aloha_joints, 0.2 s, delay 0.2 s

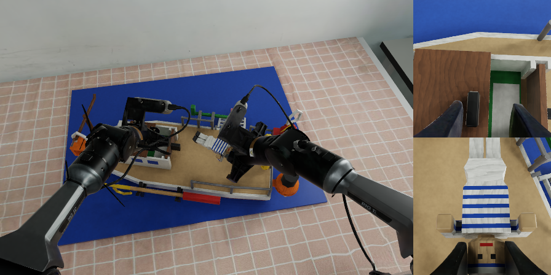R joints 30 89 -62 -4 32 -20, 352 -108 149, 50 23 -84, 72 -65 25, 24. L joints -25 105 -82 4 35 -9, 442 91 143, 54 -19 -82, -34 -94 -1, 32. Camera 14 24 779, 53 -10 -84, -19 -98 0
[-0.437, 1.830, -1.431, 0.069, 0.607, -0.152, 0.31, 0.527, 1.550, -1.076, -0.068, 0.565, -0.353, 0.23]

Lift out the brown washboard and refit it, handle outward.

[-0.526, 1.821, -1.467, 0.114, 0.738, -0.257, 0.31, 0.527, 1.550, -1.076, -0.068, 0.565, -0.353, 0.00]
